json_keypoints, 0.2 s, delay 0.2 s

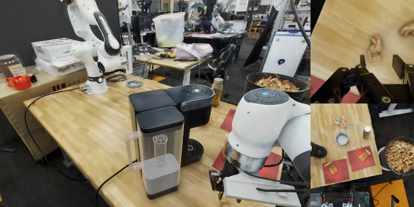R 342 266 58, -1 0 -100, 75 66 0, 48. Camera 264 598 542, 69 -52 -50, -61 -79 -2
{"arm": {"points": [343.5, 265.8, 177.9, 317.1, 243.6, 58.1, 367.9, 288.7, 57.7]}}

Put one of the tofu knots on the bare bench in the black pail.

{"arm": {"points": [340.2, 264.8, 146.6, 314.9, 241.2, 26.8, 364.8, 287.2, 26.4]}}
